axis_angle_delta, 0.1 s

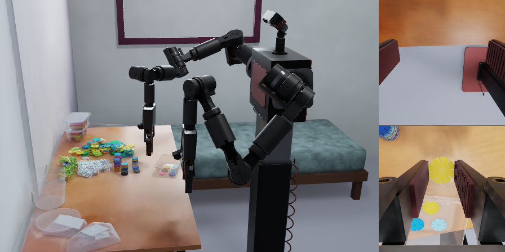R 509 -33 76, 3 0 -100, -20 -98 0, 28. L 383 458 146, 4 -1 -100, 0 -100 1, 86. Camera 514 1776 855, -10 -93 -34, -99 11 0

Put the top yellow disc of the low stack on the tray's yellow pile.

right position: -5.0 2.4 0.0; rotation: 0.01 0.01 -1.00 2.5; gripper: 2.7
left position: 0.0 0.0 0.0; rotation: 0.12 0.88 0.47 0.1
